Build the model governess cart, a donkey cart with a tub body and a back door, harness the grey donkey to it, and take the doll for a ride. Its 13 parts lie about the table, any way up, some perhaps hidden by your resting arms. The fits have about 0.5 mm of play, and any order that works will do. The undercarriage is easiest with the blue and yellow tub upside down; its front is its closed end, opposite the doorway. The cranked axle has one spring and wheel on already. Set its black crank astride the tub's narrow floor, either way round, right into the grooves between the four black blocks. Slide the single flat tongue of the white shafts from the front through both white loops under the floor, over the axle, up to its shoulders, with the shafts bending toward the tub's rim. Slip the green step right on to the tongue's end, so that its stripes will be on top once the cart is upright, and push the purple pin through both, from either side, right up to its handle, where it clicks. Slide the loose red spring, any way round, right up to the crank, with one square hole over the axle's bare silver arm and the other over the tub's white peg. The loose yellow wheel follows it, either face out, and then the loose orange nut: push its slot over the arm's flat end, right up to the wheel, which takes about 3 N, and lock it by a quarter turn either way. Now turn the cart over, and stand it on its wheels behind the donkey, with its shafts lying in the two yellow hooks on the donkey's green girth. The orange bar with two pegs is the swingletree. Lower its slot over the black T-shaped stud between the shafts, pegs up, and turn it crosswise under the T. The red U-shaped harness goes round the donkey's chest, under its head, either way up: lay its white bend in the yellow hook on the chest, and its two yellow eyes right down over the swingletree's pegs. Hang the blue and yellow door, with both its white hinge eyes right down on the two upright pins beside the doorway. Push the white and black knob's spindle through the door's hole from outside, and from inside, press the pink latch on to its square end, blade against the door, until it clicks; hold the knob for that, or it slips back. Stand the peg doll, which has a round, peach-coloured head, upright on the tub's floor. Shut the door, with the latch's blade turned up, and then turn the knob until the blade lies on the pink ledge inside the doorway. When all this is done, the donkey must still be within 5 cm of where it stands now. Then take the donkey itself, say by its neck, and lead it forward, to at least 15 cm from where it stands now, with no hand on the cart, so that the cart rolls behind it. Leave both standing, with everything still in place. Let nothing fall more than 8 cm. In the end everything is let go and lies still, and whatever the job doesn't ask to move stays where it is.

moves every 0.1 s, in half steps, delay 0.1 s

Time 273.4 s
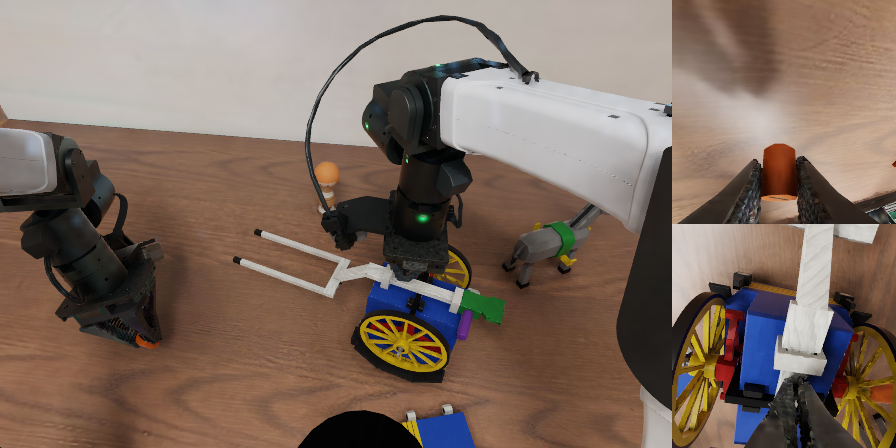C545 R525612337500600501515499599000 L445630323531592476595470507018

R508526479492500497500 L529514505464490540500
R508526477489500495500 L536540500458492540500
R508526477489500495500 L527532507475492531500
R508526479492500497500 L512512519494490519500
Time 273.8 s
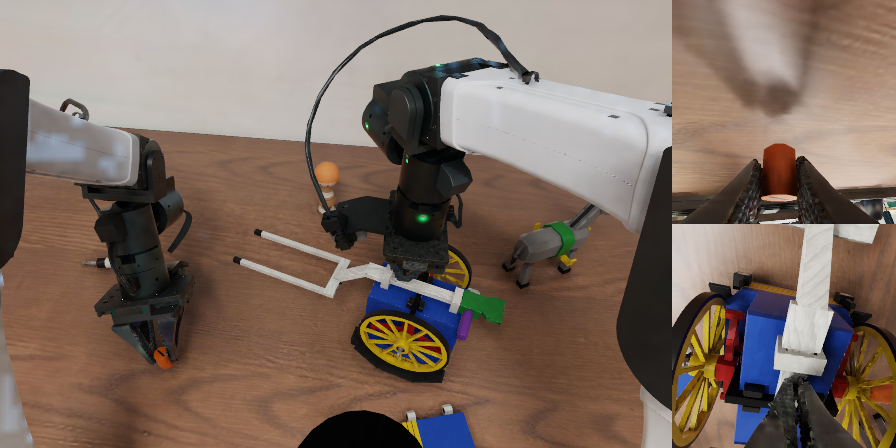C545 R525612337500600501515499599000 L450636318513586450599492511018

R508526479492500497500 L503488532509490509500
R508526477489500495500 L505486534510492503500
R510526477489500495500 L507486529510494501500
R508526477492500497500 L507488527510494499500
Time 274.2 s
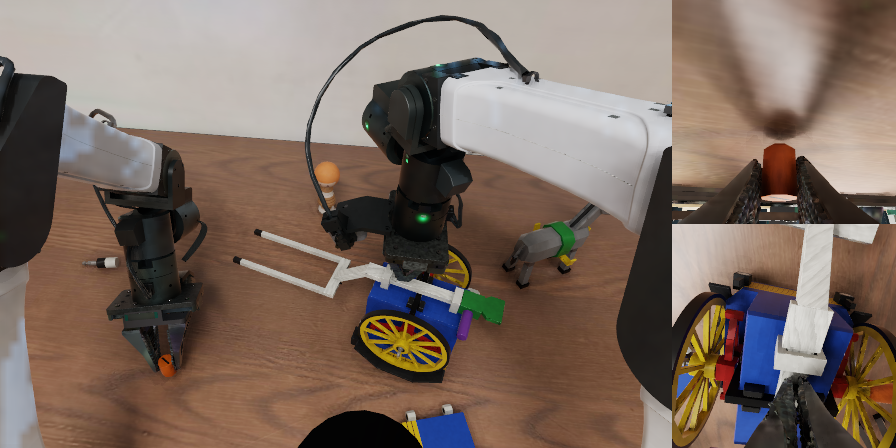C545 R525612337500600501515499599000 L450637318508585447599499514018

R508526479492500497500 L506490521508496499500
R508526477489500495500 L505492514506496499500
R508526477489500495500 L505494508
R508526477491500495500 L504494504
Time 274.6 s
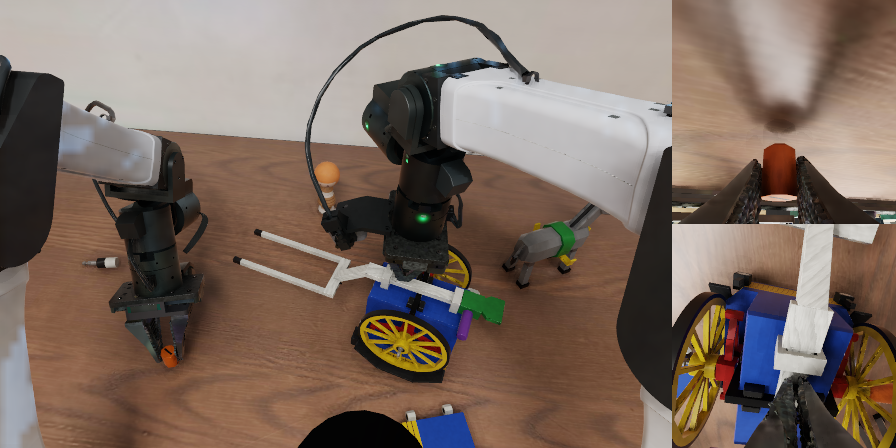C545 R525612337500600501515499599000 L450636320509586450599499516018

R508526479492500497500 L502496504
R508526477490500497500 L502496504
R508526477489500495500 L502496504
R508526477489500495500 L502496504
R508526479491500495500 L502496504
R508526479492500497500 L502496504
R508526479492500497500 L502496502
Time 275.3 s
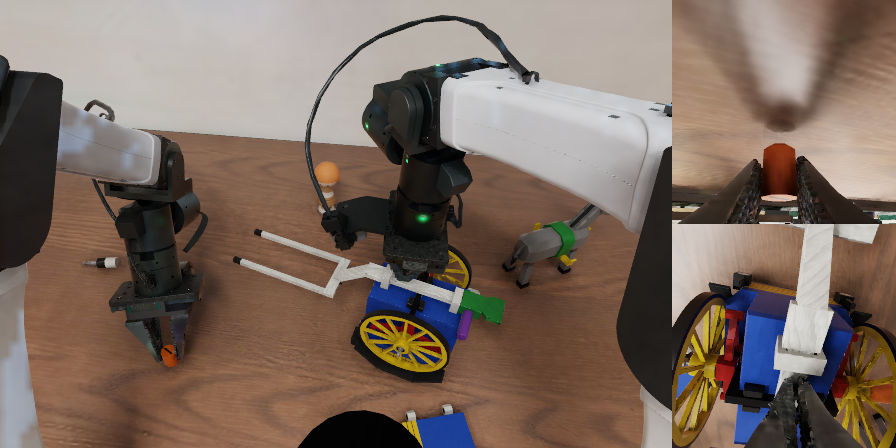C545 R525612337500600501515499599000 L450636320509586450599499516018

R508526477489500495500
R508526477489500495500
R508526477491500495500
R508526479492500497500 L500508500
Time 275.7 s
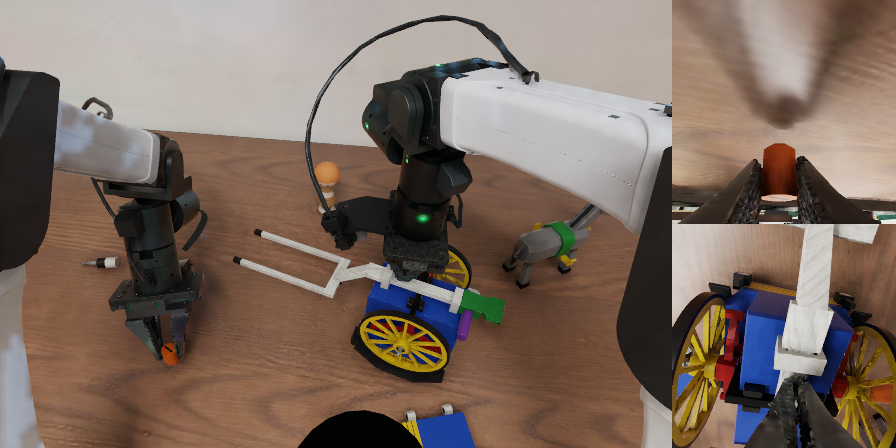C545 R525612337500600501515499599000 L450635321509587451599499516018

R508526477490500497500 L500514500
R508526477489500495500 L500518498
R508526477489500495500 L499518494
R508526479491500495500 L499520490
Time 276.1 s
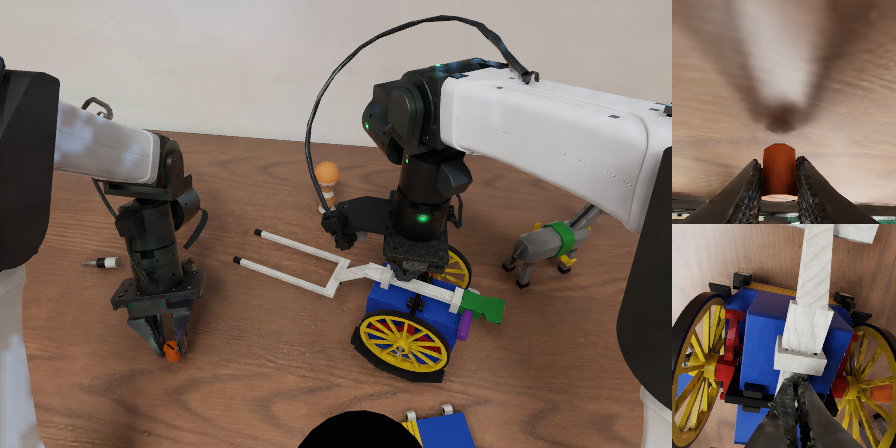C545 R525612337500600501515499599000 L451636322510588453599498516018

R508526479492500497500 L499522486494502501500
R508526479492500497500 L498522484492502501500
R508526477489500495500 L498518480490502501500
R508526477489500495500 L498518478488502501500
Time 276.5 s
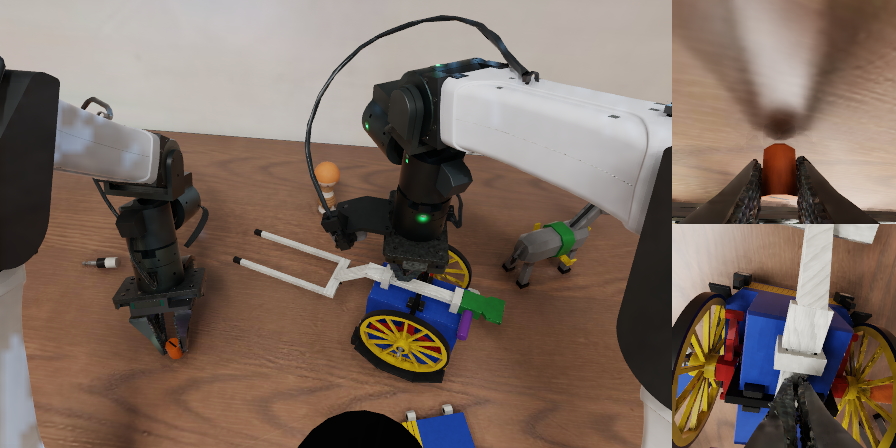C545 R525612337500600501515499599000 L451637324510589455599497516018

R508526477492500497500 L498518478488502501500
R508526479492500497500 L498518478490502501500
R508526477489500495500 L498518478490502501500
R508526477489500495500 L498514484492500501500
R508526477491500495500 L499508492
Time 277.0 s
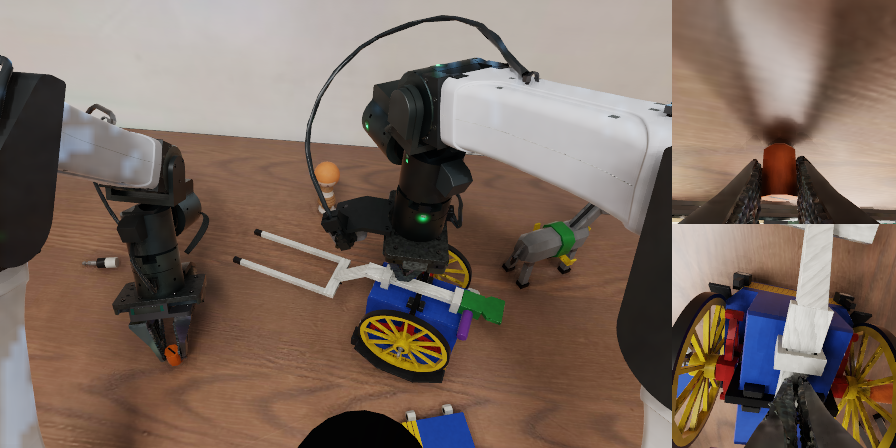C545 R525612337500600501515499599000 L451638321509587452599498516018

R508526479492500497500 L500504498
R508526477490500497500
R508526477489500495500
R508526477489500495500 L500502498498500500522
R508526479491500495500 L500502498498500500522
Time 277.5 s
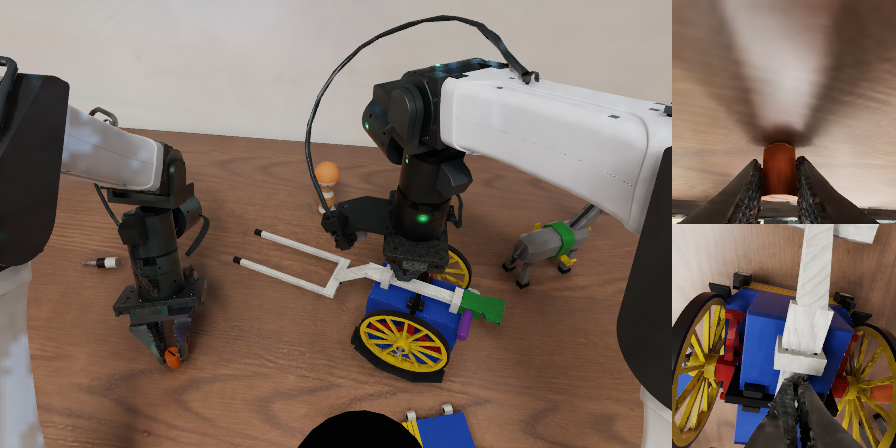C545 R525612337500600501515499599000 L451639321509587451599498516022

R508526479492500497500 L498502498498500500512
R508526479492500497500
R508526477489500495500
R508526477489500495500
R508526477492500497500
R508526479492500497500
R508526477489500495500 L497488506
R508526477489500495500 L495478513
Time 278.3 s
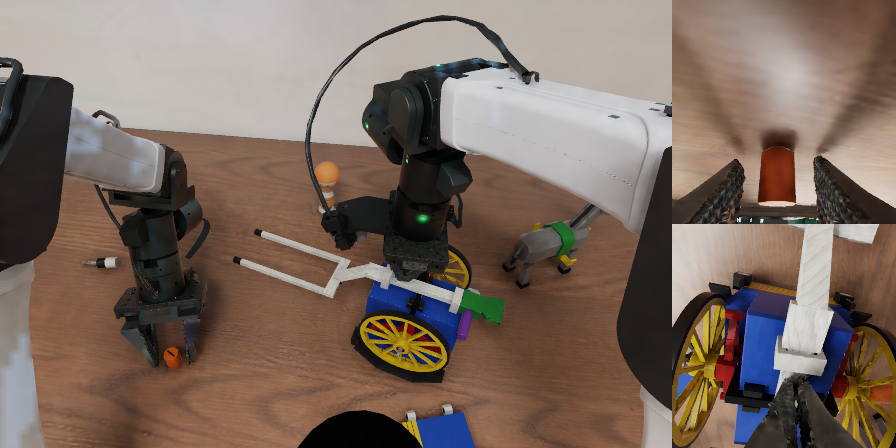C545 R525612337500600501515499599000 L451639320509586450599499516039

R508526477489500495500 L493452529
R508526479492500497500 L491432551506500499500
R508526479492500497500 L489432555512486501500
R508526477489500495500 L486442546514470503500
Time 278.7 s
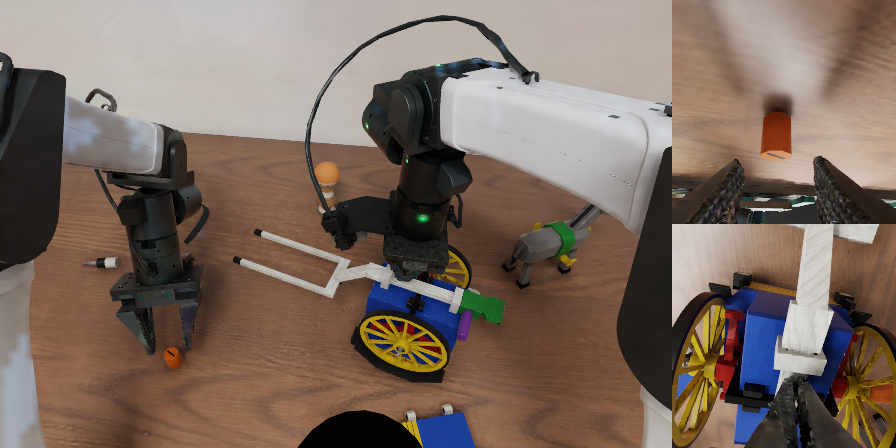C545 R525612337500600501515499599000 L451633322509584447599499516039

R508526477489500495500 L484464524515442507500
R508526479492500497500 L487472513519420508500
R508526479492500497500 L490476503519406508500
R508526477489500495500 L493478491511400505500
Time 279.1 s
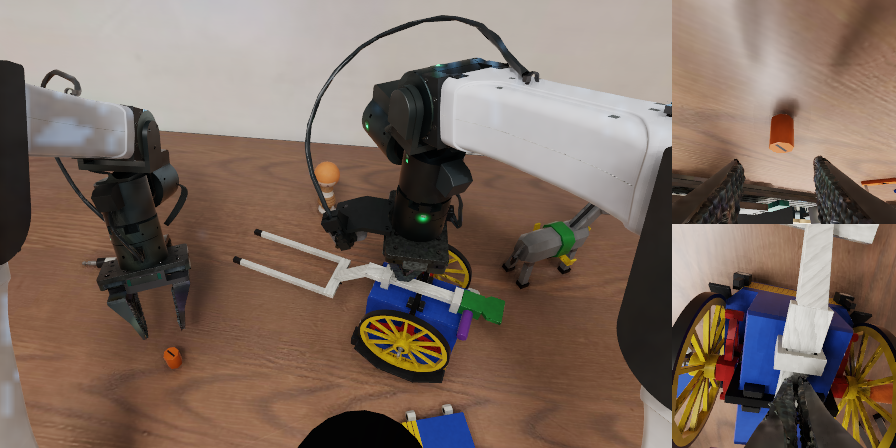C545 R525612337500600501515499599000 L448629326518589457592500540039

R508526477489500495500 L495482488506398501500
R508526479492500497500 L495484488504398498500
R508526479492500497500 L495484490502398496500
R508526477489500495500 L495482492501398492500
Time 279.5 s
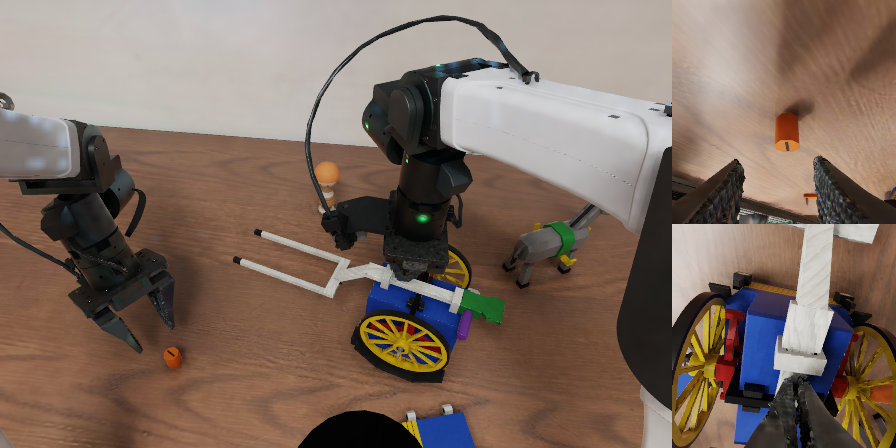C545 R525612337500600501515499599000 L446629323533591474563499578039

R508526477489500495500 L495484492499400488500
R508526479492500497500 L495482492497402486500
R508526479492500497500 L495484492496404482500
R508526477489500495500 L495484492496404480500
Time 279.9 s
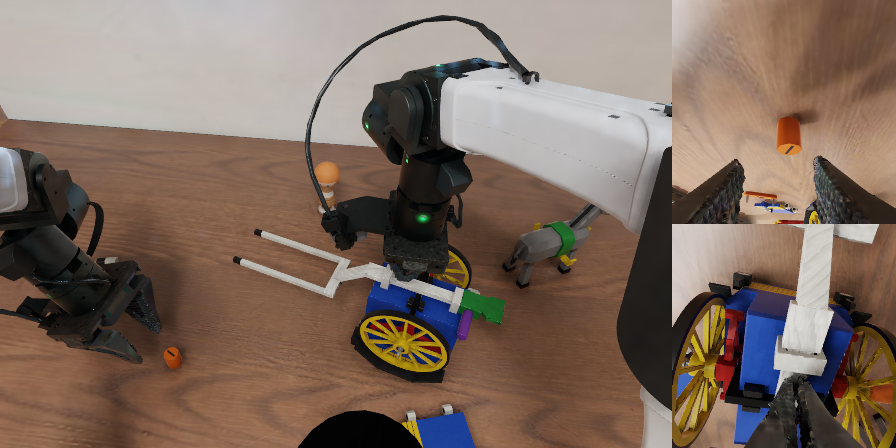C545 R525612337500600501515499599000 L444629321544590493520497598039

R508526477489500495500 L500482496494430482500
R508526479492500497500 L502482500495458488500
R508526479492500497500 L503484508499478492500
R508526477489500495500 L501488506502486496500
